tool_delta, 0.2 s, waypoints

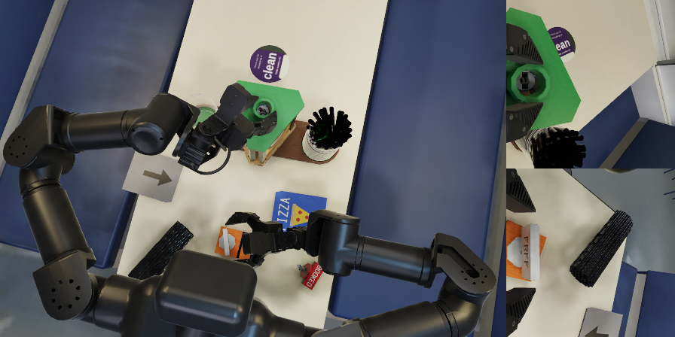R -71 1184 5, -70 71 -8, -11 0 99, 93. L 18 990 318, 46 71 53, 76 -1 -65, 50. Camera 1259, -1 98 17, 100 1 0

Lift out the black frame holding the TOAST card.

R500500500499500500499 L497497471500501501480
